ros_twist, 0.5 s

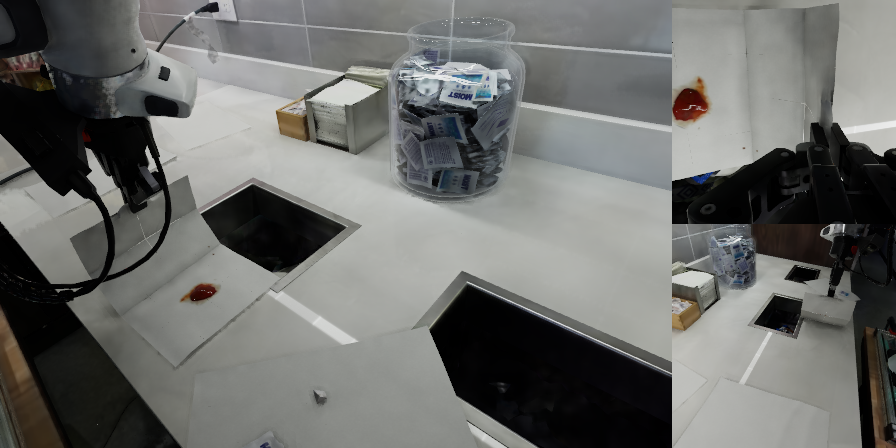R 339 -47 137, -4 39 -92, -9 92 39, 9. Camera 232 -577 411, 52 61 -60, 70 -70 -10

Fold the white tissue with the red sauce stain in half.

twist: {linear: {x: 0.001, y: 0.001, z: 0.000}, angular: {x: 0.00, y: -0.01, z: 0.00}}
gripper: {position: 0.000}
